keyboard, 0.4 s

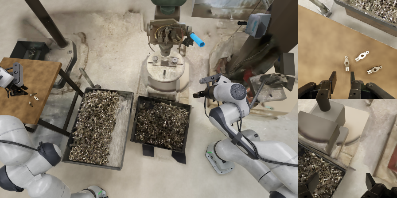R 295 926 460, -14 89 44, 96 1 29, 87. L -732 793 425, -2 100 4, 29 5 -95, 30. Camera 1319, -3 91 41, 100 4 0

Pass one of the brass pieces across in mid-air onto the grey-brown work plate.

L> a1 f14 s1 q2
